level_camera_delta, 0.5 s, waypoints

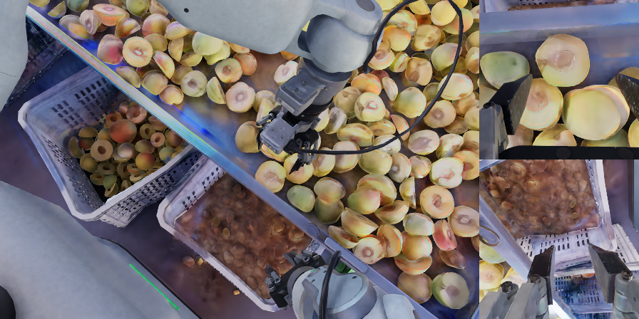R 61 668 39, -21 93 30, -83 0 -56, 33. L 65 693 233, -23 93 -28, -75 1 66, 75. Camera 1160, -1 95 32, 100 1 0

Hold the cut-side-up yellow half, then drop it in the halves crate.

R504496499500500500501 L510504497499502502501
